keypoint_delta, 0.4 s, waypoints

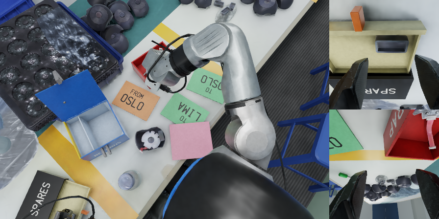R 29 590 352, 29 82 50, -81 -7 59, 55. L -278 646 -122, -23 97 8, -29 1 -96, 49. Camera 690, 0 95 31, 100 0 0

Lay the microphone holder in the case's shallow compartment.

R500500500504500497497499502 L500520502499499495503499504
